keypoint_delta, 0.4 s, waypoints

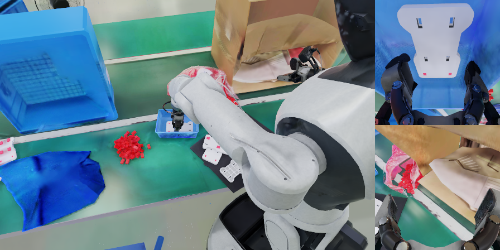R 420 761 860, -77 24 59, 61 1 79, 120. L -49 953 688, -12 99 0, -1 0 -100, 78. Camera 976, 0 81 59, 100 0 0

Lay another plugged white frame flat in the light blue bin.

L498433503500500506500498497
